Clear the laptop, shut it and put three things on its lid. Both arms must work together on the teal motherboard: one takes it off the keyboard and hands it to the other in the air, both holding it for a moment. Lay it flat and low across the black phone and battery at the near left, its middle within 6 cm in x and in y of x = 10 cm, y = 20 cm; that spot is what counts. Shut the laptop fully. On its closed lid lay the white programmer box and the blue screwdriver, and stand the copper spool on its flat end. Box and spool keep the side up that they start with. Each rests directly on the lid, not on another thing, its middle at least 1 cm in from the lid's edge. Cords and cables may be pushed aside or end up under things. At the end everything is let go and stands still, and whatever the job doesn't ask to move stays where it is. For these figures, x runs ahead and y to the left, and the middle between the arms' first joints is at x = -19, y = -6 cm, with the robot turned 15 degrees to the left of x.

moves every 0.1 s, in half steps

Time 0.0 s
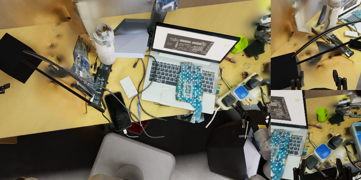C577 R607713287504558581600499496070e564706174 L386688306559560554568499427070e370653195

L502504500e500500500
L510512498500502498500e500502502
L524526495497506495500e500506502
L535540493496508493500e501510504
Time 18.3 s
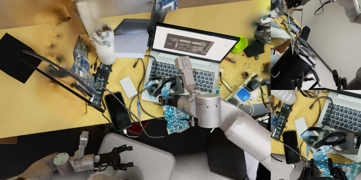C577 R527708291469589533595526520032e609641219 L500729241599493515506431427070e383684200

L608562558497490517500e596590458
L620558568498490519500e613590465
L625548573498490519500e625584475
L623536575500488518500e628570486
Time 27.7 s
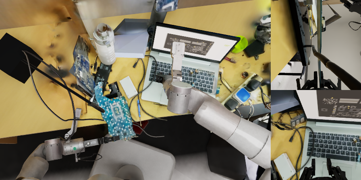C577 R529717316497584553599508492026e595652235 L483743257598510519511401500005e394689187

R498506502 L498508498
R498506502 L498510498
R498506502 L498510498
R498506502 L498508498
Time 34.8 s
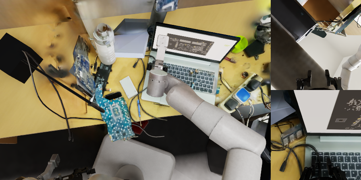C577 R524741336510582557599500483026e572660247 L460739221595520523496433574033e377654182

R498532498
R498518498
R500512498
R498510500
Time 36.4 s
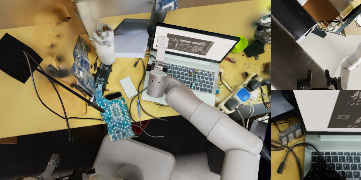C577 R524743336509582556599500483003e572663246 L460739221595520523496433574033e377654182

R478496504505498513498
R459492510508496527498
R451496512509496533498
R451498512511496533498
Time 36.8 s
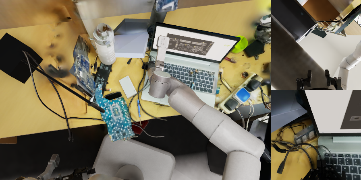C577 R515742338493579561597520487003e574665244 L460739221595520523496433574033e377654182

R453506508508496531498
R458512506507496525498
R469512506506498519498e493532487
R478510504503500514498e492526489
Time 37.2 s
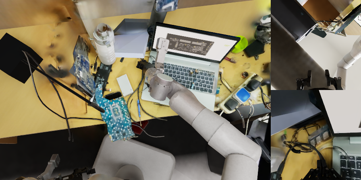C577 R508743340478573565593536491003e574670242 L460739221595520523496433574033e377654182

R480512502500500512498
R480508504502498510498
R482506504502500508498
R486506503502500508498
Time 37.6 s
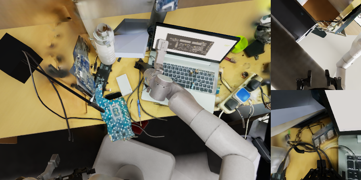C577 R504744341473570566590542492003e572672241 L460739221595520523496433574033e377654182

R486504503502498508498
R488506502501500506498
R486504503503500505498
R486504503503500505498
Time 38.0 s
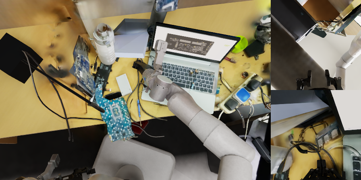C577 R502745341470568567589546493003e571674241 L460739221595520523496433574033e377654182

R492504502
hold
hold
hold
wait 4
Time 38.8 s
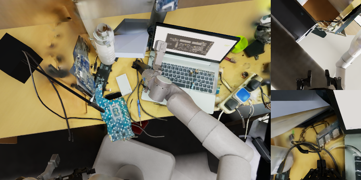C577 R501746341470568567588547493003e571674241 L460739221595520523496433574033e377654182

R500498500500500500522
R500500500500500500522
R500500500500500500516
hold
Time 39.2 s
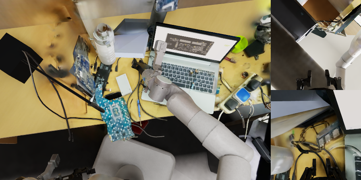C577 R501746341469568567588547493023e571674241 L460739221595520523496433574033e377654182

hold
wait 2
R519462484500500498500
R536426468497500495500
R566414474497500486500
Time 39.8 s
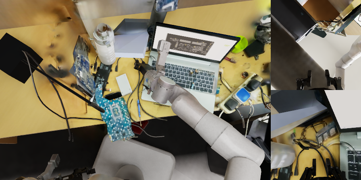C577 R506738337472570566590544492023e578670239 L460739221595520523496433574033e377654182

R584422483498498480500
R593424487498500478500e559464478
R594422489498502478500e552466477
R586422491496502480477
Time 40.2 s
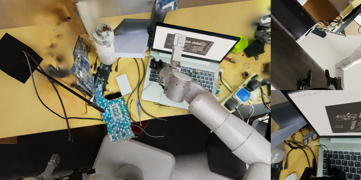C577 R524723333483576563595529490018e590662236 L460739221595520523496433574033e377654182

R586422491496500478477
R585414497496500478487
R583412497496502478500
R584412503498502478500e523458491
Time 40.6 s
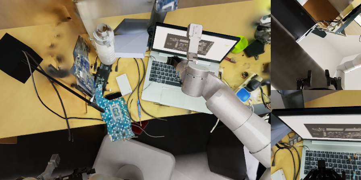C577 R540708331496581559599513489000e596652234 L460739221595520523496433574033e377654182

R585416505498502478500e519462492
R576434513497502484500
R569450521498502488500
R568458523498502490500
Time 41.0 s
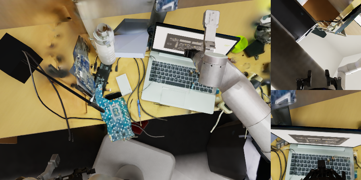C577 R555697334505582557599502489000e598646233 L460739221595520523496433574033e377654182

R542474514501502494500
R543480520
R553484528
R571480537
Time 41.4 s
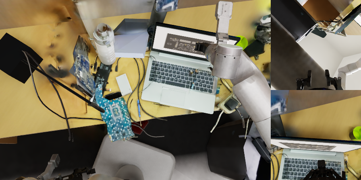C577 R564693338506582557599500489000e599643233 L460739221595520523496433574033e377654182

R545486521
R542492524
R550494535
R566492542
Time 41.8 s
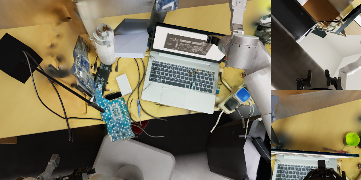C577 R574691345506582557599500488000e598642234 L460739221595520523496433574033e377654182

R540494525
R531506524
R529516531
R533518530
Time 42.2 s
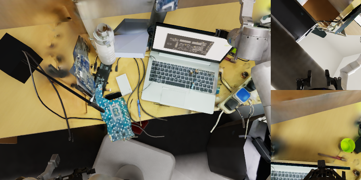C577 R581692351507582557599500488000e596641236 L460739221595520523496433574033e377654182

R525514523
R515508513
R508512511
R502516510
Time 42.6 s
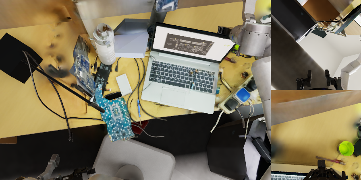C577 R583695354507582557599500488000e593641239 L460739221595520523496433574033e377654182

R502516508
R501516506e491490508
R503514505e491488508
R506506507
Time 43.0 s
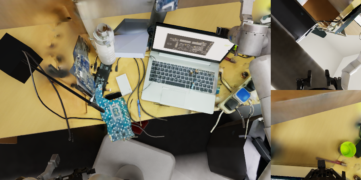C577 R583698355507582557599500488000e592640240 L460739221595520523496433574033e377654182

R504506507
R502510508
R501508504
R502504500
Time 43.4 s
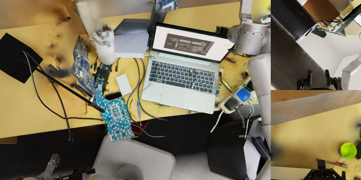C577 R584699356507582557599500488000e591640240 L460739221595520523496433574033e377654182

R502502500
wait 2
R496498470
R488496441
R490496453
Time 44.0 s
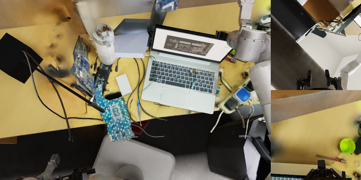C577 R582698350508581558599500487000e596641236 L460739221595520523496433574033e377654182

R490506449
R487508435
R490510449
R490514449
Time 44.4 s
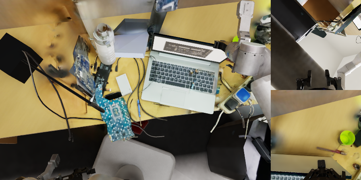C577 R580698341508581558599500487000e603642229 L460739221595520523496433574033e377654182

R487518435
R490516449
R490522449
R487528437
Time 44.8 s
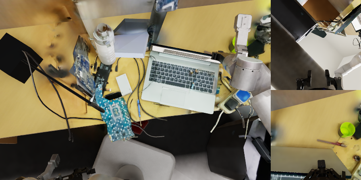C577 R578701331508581558599500487000e607644221 L460739221595520523496433574033e377654182

R490526451e516520468
R490530451e514524469
R486540440
R488534451
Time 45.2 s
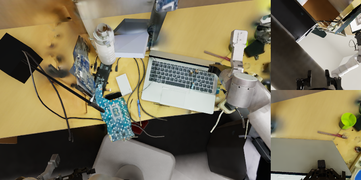C577 R576705321508581558599500487000e611647214 L460739221595520523496433574033e377654182

R492536459
R493540456
R492548453
R492554451
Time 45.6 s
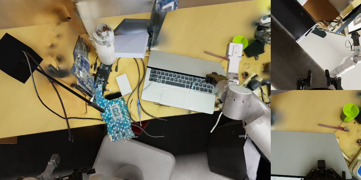C577 R575712314507581558599500487000e612649210 L460739221595520523496433574033e377654182

R491554455
R492552459
R492556461
R492558463
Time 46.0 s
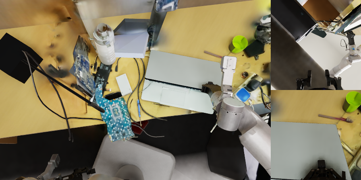C577 R573721307507581558599500488000e613652205 L460739221595520523496433574033e377654182

R493560465
R492560469e497530484
R492560473e495532487
R492562473
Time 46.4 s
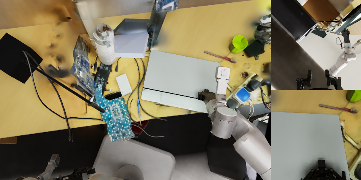C577 R572732302507581558599500488000e613657203 L460739221595520523496433574033e377654182

R494542483
R497538486
R496536493
R498538488
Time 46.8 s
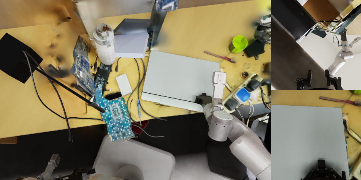C577 R572739301507581558599500488000e612659202 L460739221595520523496433574033e377654182

R498532490
R499528494
R499524496
R499520496
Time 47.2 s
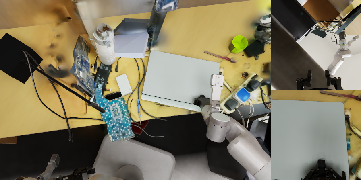C577 R572744300507582557599500488000e611661203 L460739221595520523496433574033e377654182

R499512496
R499512496
R500514498
R500516498
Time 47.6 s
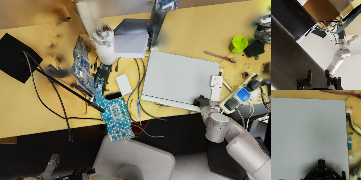C577 R572746300507582557599500488000e611662203 L460739221595520523496433574033e377654182

R500514498
R500510498
R500504498
R500504498
R499504496
R499504496
R499504496
R499504496
R500504498
R500502498
R499502496
R499504496
R500504498
hold
R500480498
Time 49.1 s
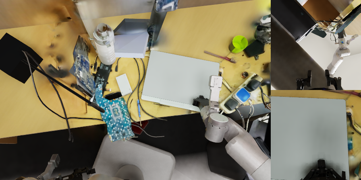C577 R572747299507582557599500488000e611662203 L460739221595520523496433574033e377654182

R500458498
R528436527502500500538
R556426556504500499538
R567444558498492492530
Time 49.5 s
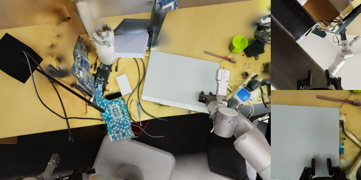C577 R577738303506584555600499490031e612658203 L460739221595520523496433574033e377654182

R556464546491482486511
R552480543488476482500
R550484545488476482500e489490537
R554488544486476482500e488490539
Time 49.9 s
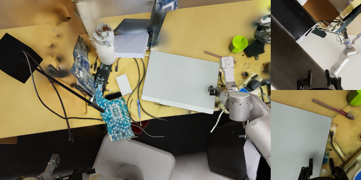C577 R588737309507589546599487509037e611654210 L460739221595520523496433574033e377654182

R550490545487476484500
R554488544487476484500
R552488543487476484500
R554486544486476482500
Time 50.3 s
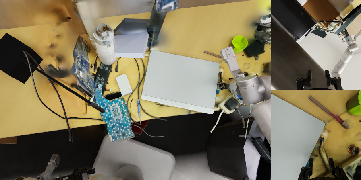C577 R596738315508592537594481527037e608650218 L460739221595520523496433574033e377654182

R552486545486476480500
R552486543488476480500
R549486541488474482500
R556490536494486489500
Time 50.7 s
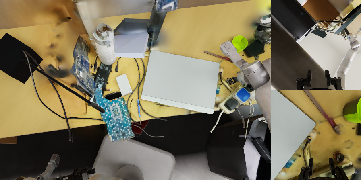C577 R608738321514595528584474547037e601644231 L460739221595520523496433574033e377654182

R555490532
R549496523
R537498519
R525498513
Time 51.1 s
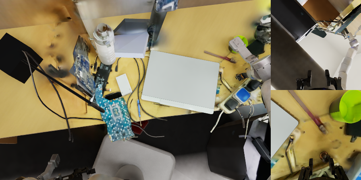C577 R617738325515595528584473547037e597645235 L460739221595520523496433574033e377654182

R520498510
R518498509
R516498509
R512498510
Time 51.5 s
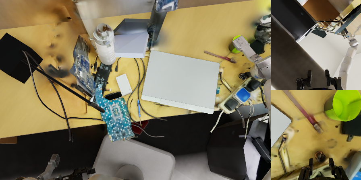C577 R621739326515595528584473547037e595646236 L460739221595520523496433574033e377654182

R510498508
R510498508
R510498508
R509496506
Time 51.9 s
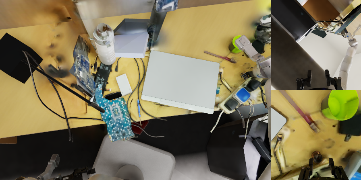C577 R623739326515595528584473547037e594647237 L460739221595520523496433574033e377654182

R505496505
R501496506
R499496506
R499496504
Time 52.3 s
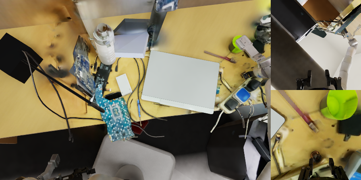C577 R623739327515595528584473547037e593647238 L460739221595520523496433574033e377654182

R499496504
R499496504
R499494504
R499496504
hold
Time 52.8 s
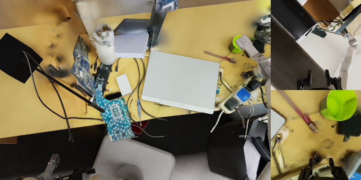C577 R623739327515595528584472547037e593647238 L460739221595520523496433574033e377654182

hold
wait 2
R500516498
R497532496
R497540495
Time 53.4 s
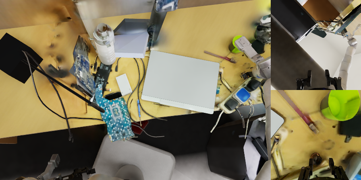C577 R623742327516595529583472547037e592649238 L460739221595520523496433574033e377654182

R495538497
R498528498
R498520498
R498510498500500502492
